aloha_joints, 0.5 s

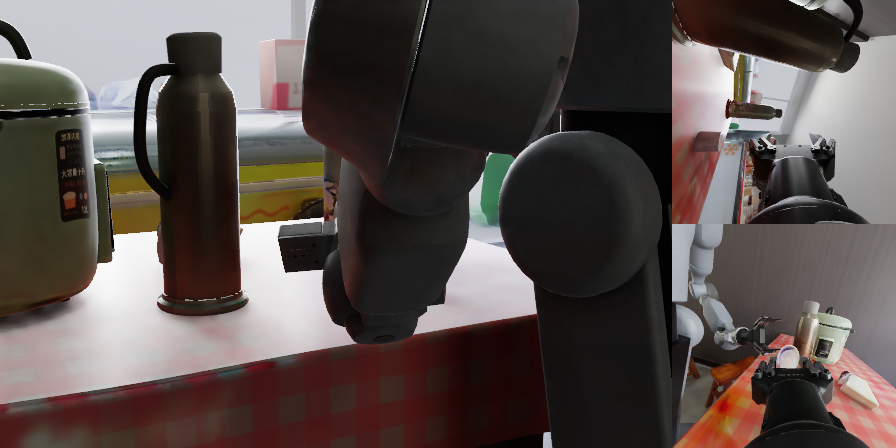R joints -73 55 17 103 18 10 -66, 335 -28 179, 12 98 -15, 98 -9 18, 46. L joints 98 -53 -2 -101 -109 8 53, 320 66 203, 73 -60 34, -16 33 93, 85. Camera -371 718 273, 73 -65 -18, -67 -75 0
[1.713, -0.925, -0.029, -1.759, -1.908, 0.139, 0.924, 0.84, -1.280, 0.959, 0.292, 1.790, 0.319, 0.181, -1.147, 0.45]

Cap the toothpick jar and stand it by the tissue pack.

[1.713, -0.925, -0.029, -1.759, -1.908, 0.139, 0.924, 0.84, -1.250, 1.201, 0.241, 1.623, 0.415, 0.460, -1.134, 0.00]
